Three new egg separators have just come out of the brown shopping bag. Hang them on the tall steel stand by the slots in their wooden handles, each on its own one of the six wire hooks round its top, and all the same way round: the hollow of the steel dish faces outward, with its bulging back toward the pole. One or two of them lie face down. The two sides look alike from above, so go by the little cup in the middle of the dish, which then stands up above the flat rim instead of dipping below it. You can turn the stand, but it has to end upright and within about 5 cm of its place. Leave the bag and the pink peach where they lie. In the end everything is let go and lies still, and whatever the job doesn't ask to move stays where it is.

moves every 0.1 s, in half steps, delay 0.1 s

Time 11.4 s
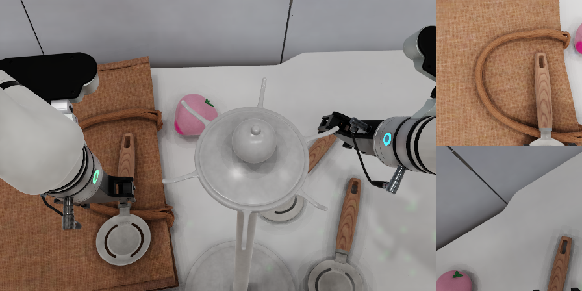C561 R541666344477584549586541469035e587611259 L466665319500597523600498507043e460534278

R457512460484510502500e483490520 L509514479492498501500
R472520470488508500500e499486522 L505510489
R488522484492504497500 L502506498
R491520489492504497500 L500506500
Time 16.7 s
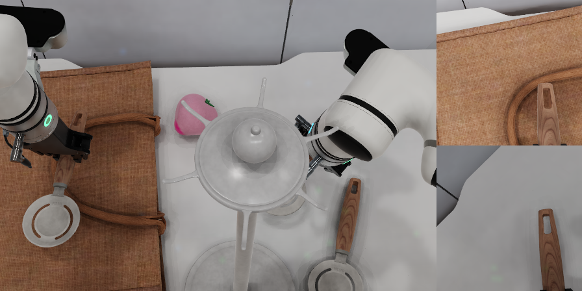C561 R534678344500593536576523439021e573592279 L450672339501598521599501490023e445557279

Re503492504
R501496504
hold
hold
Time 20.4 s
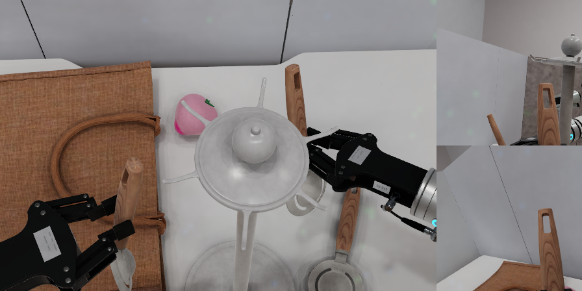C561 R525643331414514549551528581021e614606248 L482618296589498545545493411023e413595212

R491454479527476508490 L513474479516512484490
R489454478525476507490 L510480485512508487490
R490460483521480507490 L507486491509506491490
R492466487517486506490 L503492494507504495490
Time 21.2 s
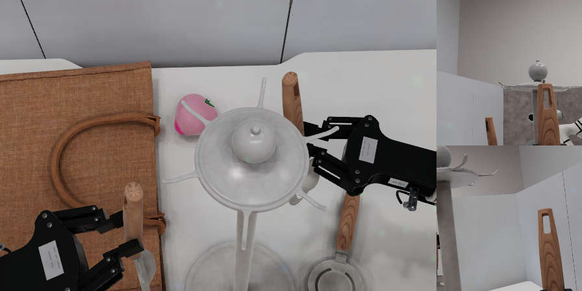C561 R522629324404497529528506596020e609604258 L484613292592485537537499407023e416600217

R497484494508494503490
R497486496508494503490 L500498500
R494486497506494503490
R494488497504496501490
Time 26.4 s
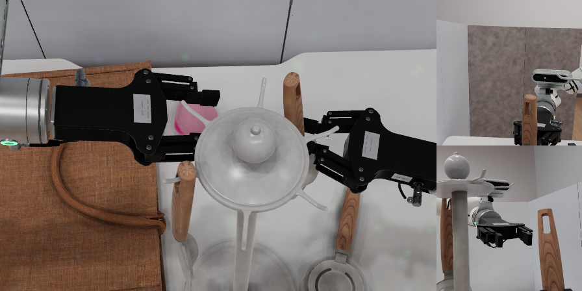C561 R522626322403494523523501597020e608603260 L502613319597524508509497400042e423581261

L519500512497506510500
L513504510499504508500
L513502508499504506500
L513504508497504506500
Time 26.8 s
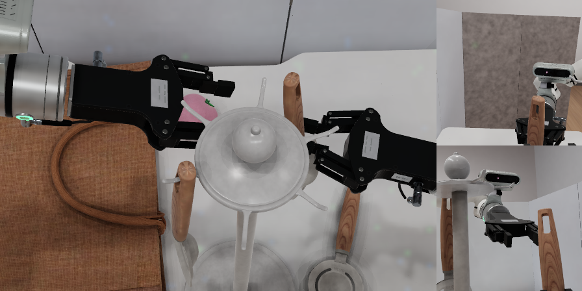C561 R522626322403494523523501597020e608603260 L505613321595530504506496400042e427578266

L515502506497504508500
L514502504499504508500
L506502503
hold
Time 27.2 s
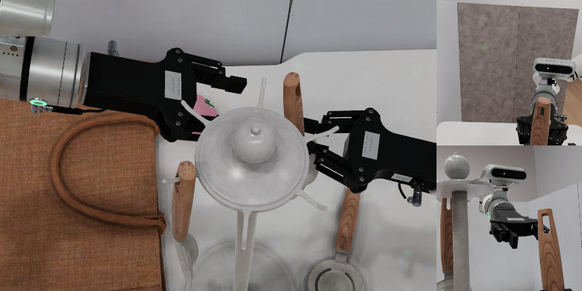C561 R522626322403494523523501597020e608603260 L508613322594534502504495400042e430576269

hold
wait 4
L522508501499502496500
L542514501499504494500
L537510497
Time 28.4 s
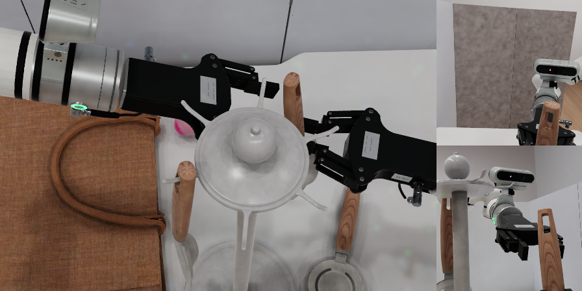C561 R522626322403494523523501597020e608603260 L517616322595531500502494400042e436578271

L516504498
L514506500
L514506498
L516506500
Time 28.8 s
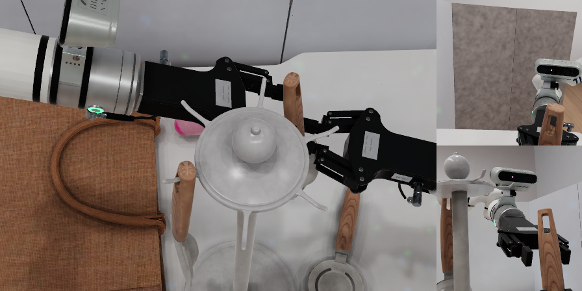C561 R522626322403494523523501597020e608603260 L519617322595531500502494400042e437579272

L516506498
L514504500
L508502499500502500460
L504500499500502500460
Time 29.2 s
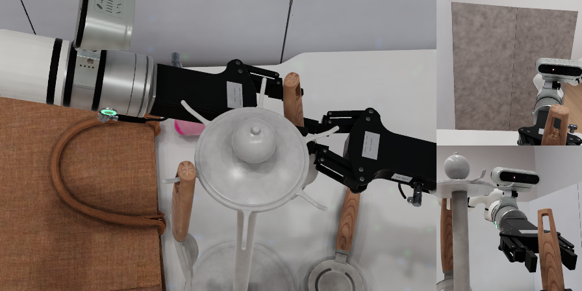C561 R522626322403494523523501597020e608603260 L522618322595531500501494400029e438580272

L502500498500500500472
L500500498500500498479
L500500498500500498479
L502498500498500500479
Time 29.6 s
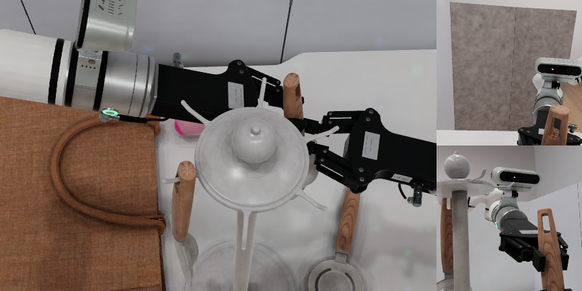C561 R522626322403494523523501597020e608603260 L522618322595531499501494400022e438580272

hold
hold
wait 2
R498500498500500500522
R498500500500500500522
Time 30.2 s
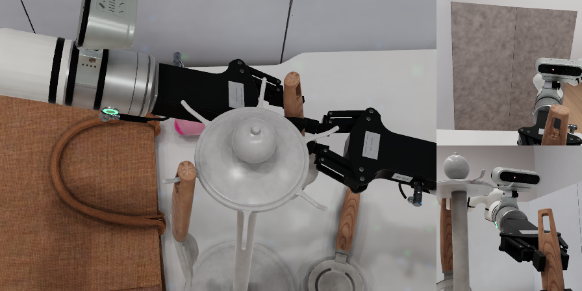C561 R522626322403494524523501597023e608603260 L522618322595531499501494400022e439580272

R500500500500500500518
hold
hold
hold
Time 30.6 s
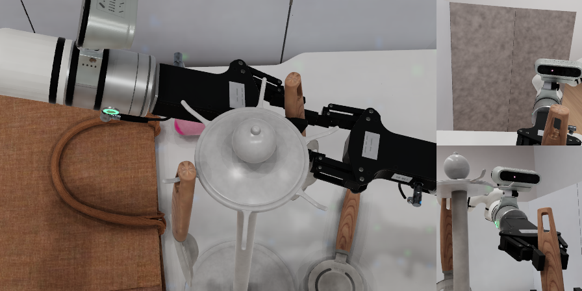C561 R522626322403494524524501597041e609603259 L522618322595531499501494400022e438579272

hold
R519504494 L482498502
R539506491498502500500 L464494501502500502490
R557522493489512495500 L443494507507502509490
R562532492479518491500 L428498509510502515490
R545526494485512492500 L449500508508502513490
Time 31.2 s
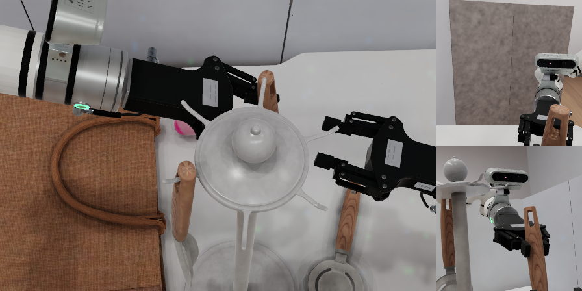C561 R531629320405499530530508595041e615602254 L512617323593536499500497400022e437576273

R531528498483516490500 L453504508510504517490
R524536501475522489500 L443510507513506524490
R522542499473524487500 L437502506515506524490
R516540502473524487500 L442496497511508524490
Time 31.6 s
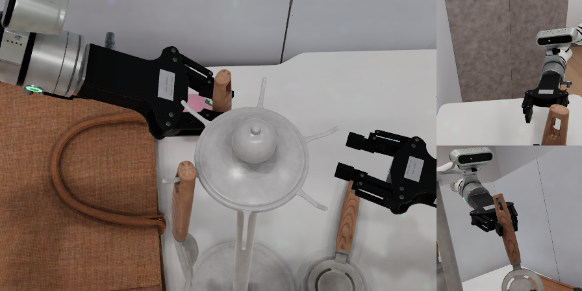C561 R536636321410511542543520588041e623600244 L501619324587549500497505400022e434570273

R512540500473524487500 L452480484508510519490
R514542500474524485500 L459470477506512517490
R514542500474522485500 L463472475504510515490
R514542500474522485500 L469474478505508511490
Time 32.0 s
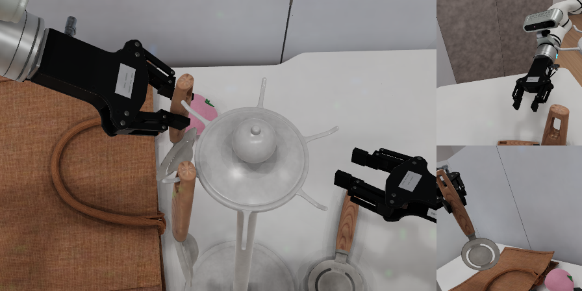C561 R538644321420529553560532573041e628596239 L492614320580560496489508401022e429563272

R514544500474522485500 L474480483505506509490
R512542502474520485500 L477486487505504509490
R512540502474520483500 L485490492503504504490
R512538502476520483500 L489494495
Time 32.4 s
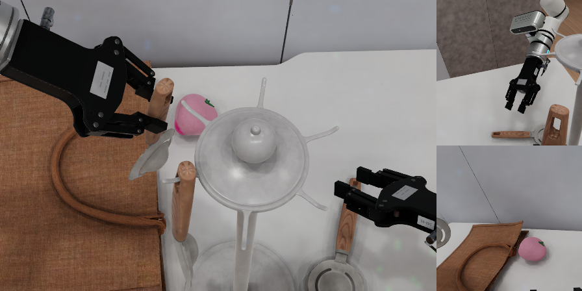C561 R540654321434549557575538554041e631590245 L489611318577563495485511402022e425559270

R510532499476520483500 L494498497
R510530499476522483500 L496498499
R506526501476520483500
R504526501476520483500
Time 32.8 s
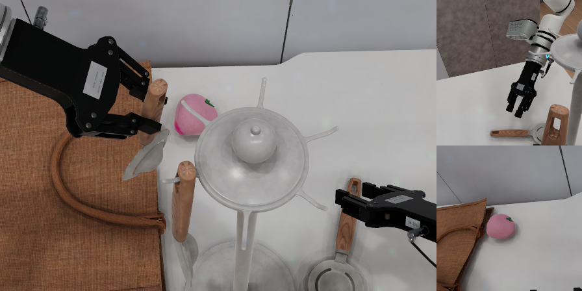C561 R543662321450567555586538533041e628583258 L488610317577564495485511402022e425558270

R503520504478520483500e460484561
R502520500478522485500e454490557
R498518500476522485500
R498518500476520483500
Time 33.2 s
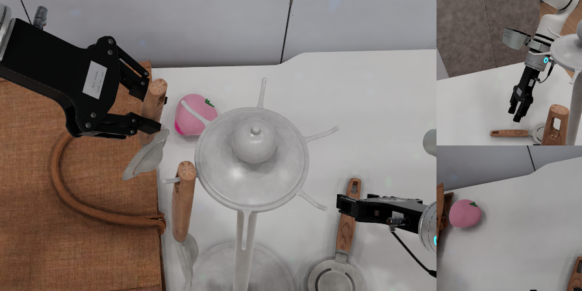C561 R545667320468582548594531511041e619579271 L488610317577564495484511402022e425558270

R499518504478522483500e437492550
R500522502478522483500e436498542
R498524502476522485500
R498526502476522485500
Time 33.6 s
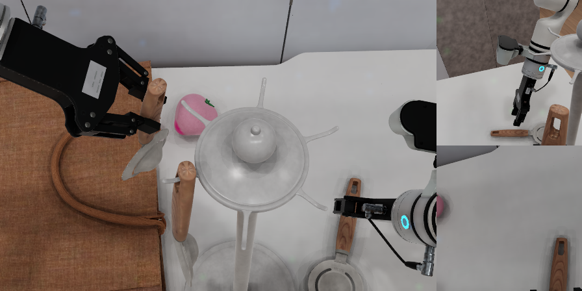C561 R546672320485592535598519490041e607577280 L488610317577564495484511402022e425558270

R499526504483516488500
R496524501491510493500
R500520500493508495500
R500516500495504495500
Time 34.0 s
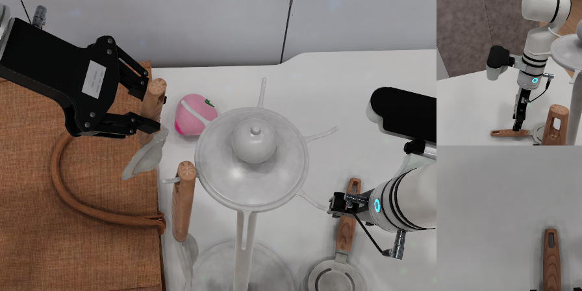C561 R546677320495596527597511480041e598578284 L488610317577564495484511402022e425558270

R500514502497504496500
R498516498494504497500
R500516498494504497500
R500512500496506498500
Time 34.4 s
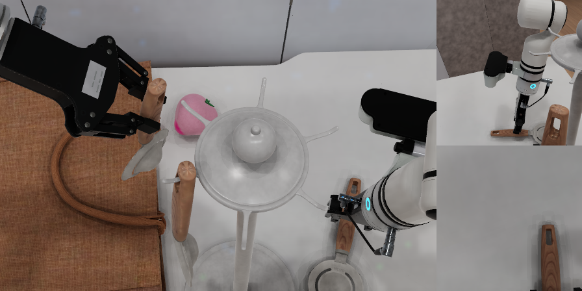C561 R546680320498597524597508476041e595579284 L488610317577564495484511402022e425558270

R498506500
hold
hold
hold
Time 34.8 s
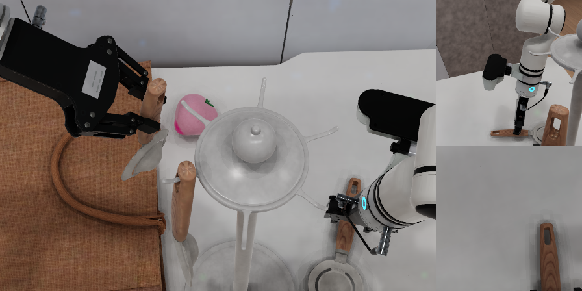C561 R546681320499597523596507475041e592580284 L488610317577564495484511402022e424557269

R501514506495502493500 L502482496504500502490
R504528513492506487500 L505464495505502505490
R500538514495506491500 L509466491506502503490
R497542508 L515476490
R499534504 L518490484
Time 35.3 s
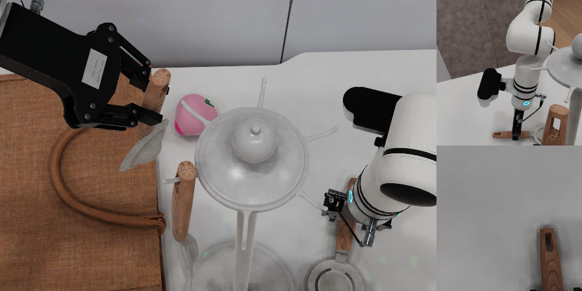C561 R546688323505598520596501472041e586583284 L489604316575566496484513402022e422555267

R504526501 L520498482
R504514499500500500460 L521502480
R504506497500500500460 L520500482
R502502498500500500472 L518502484
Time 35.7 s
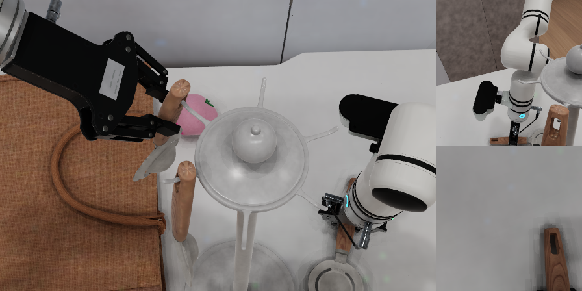C561 R547691323505598520596501472023e584585283 L494604312575566496484513402022e419554265

R502502498500500500477 L516504486
R502502500500500500477 L511510489
R502502500500500500477 L509516493
R502490498 L504512497
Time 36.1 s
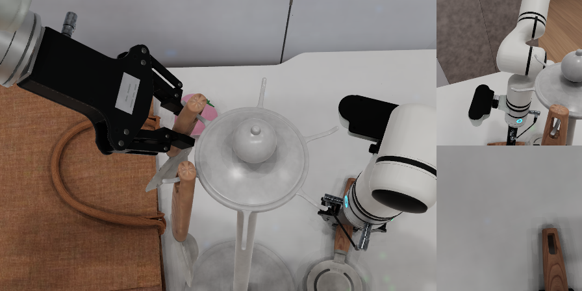C561 R547691323505598520596501472023e585585284 L496605310575566497484514402022e417555263

R502478496 L502506496
R502468498
R500466502
R498468504
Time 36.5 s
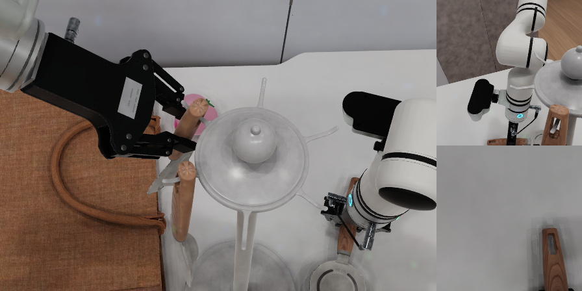C561 R547686322505598519596501472023e587582284 L496606310575566497484514402022e417555263

R500474502
R499480504
R500482502
R498482502
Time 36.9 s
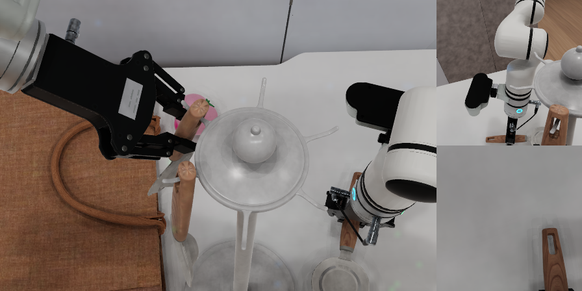C561 R547682321505598519596501472023e588580285 L496606310575566496484514402022e417555263

R498482502
R498482502
R499488504
R499494504
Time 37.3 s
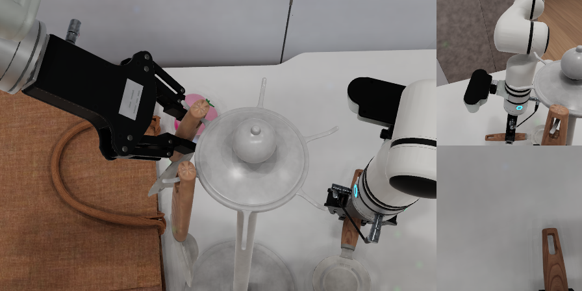C561 R547679321505598519596501472023e588579286 L496606310575565496484513402022e417555263

R499496504
R499496504
R499496504
R499496504
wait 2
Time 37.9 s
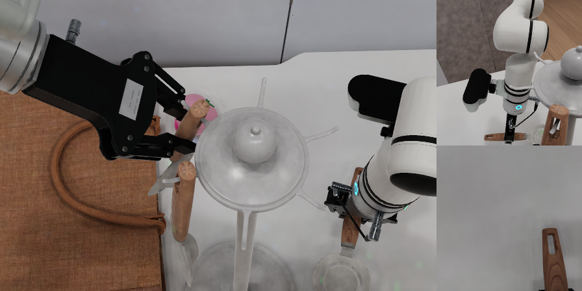C561 R547679322505598520596501472023e591578285 L496606310576565496484513402022e417556263

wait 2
R500492498509492507490 L500500500500502500521
R501486496520482515490 L500500500500502500521
R506488487522478517490 L500500502500500502517
R506488485522478519490
R504484484522478519490 L486488502
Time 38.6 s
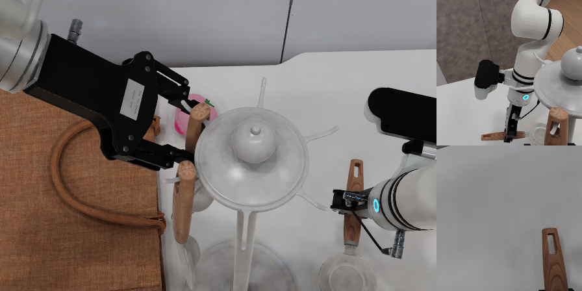C561 R546675322489593536598517488023e603578281 L497606310575566496483513402041e418555263

R506484483522480517490 L471476502
R504484482522480515490 L459462505
R505486478520478515490 L451456504
R503484478522478517490 L455458504
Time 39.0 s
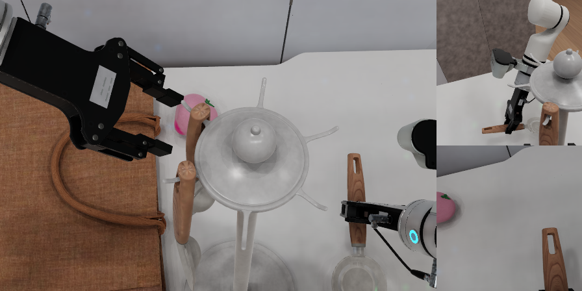C561 R545670320471582549595528509023e617581271 L489600310575566496483513402041e417552263

R505482478522480515490e563530417 L461464503
R501480476522480515490 L480480501
R499476478522482515490 L494492501
R499476474523480513490
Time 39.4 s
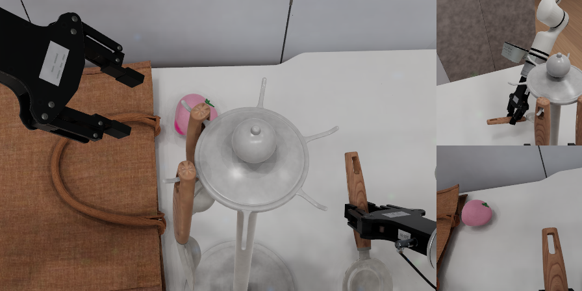C561 R544664317454568557589534530023e628586255 L484596310575566496483513402041e417549263

R497472473525480513490
R498470471525482513490
R492466467525484513490
R485456462526486515490
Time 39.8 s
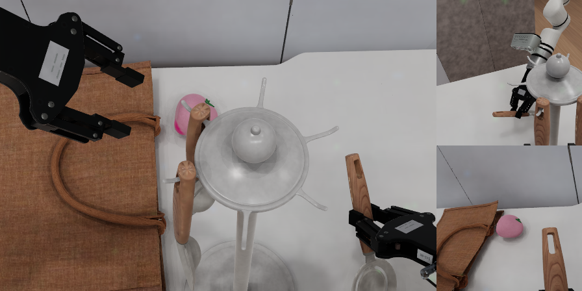C561 R543656313440551561580533551023e632591235 L484595310575566496483513402041e417549263

R481450457526488515490
R487470472515496510490
R485468474513498510490
R478448467521496511490
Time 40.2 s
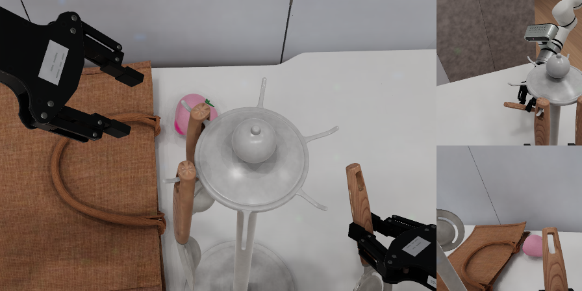C561 R540648306433537564574528561023e627598216 L484595310575566496483513402041e417549263

R479450463519496512490
R480450465521496513490
R478444465525496511490
R482454469519498510490e464506453
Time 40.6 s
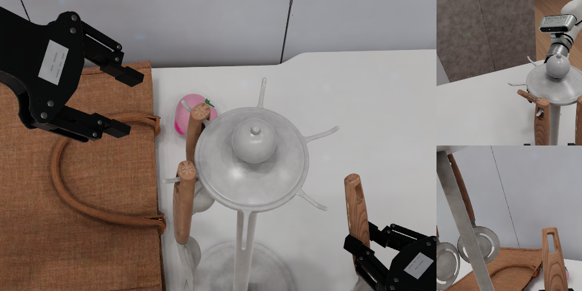C561 R535637299427521566569521569023e618601202 L484595310575566496483513402041e417549263

R481452471519496512490e466504463
R479446463523494513490
R483458472519496508490
R487460476517496510490
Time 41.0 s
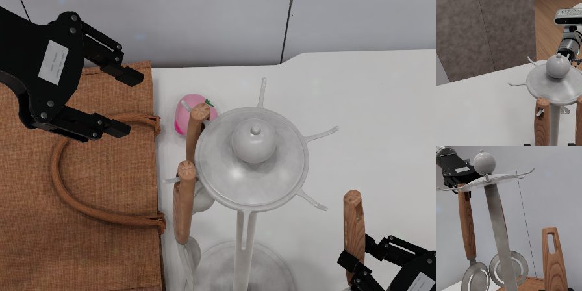C561 R531627292424506565565515575023e611602194 L484595310575566496483513402041e417549263

R485458476521496509490
R485460476519496508490
R492476487511498507490
R495480489509498507490
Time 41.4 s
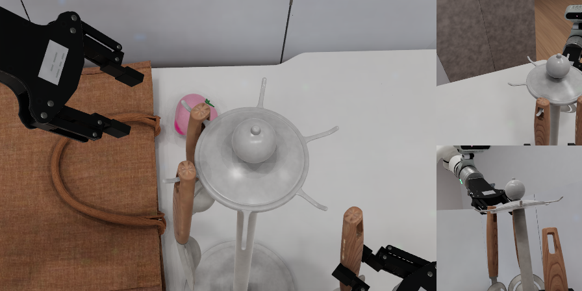C561 R529620288422494562562508578023e606603191 L484595310575566496483513402041e417549263

R494478487509498505490
R493478489509498505490
R495482491507498505490
R495486491505500505490
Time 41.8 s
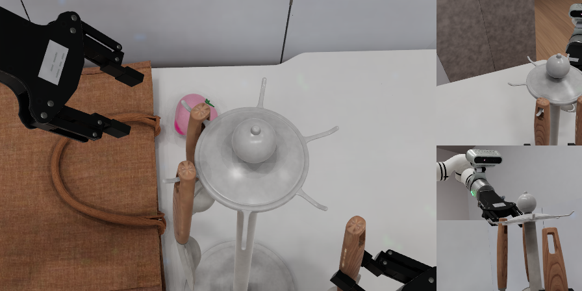C561 R528617286421488560560504580023e605604191 L484595310575566496483513402041e417549263

R495486491508500503490
R495486491506498503490
R495486493505498505490
R497488496506500503490
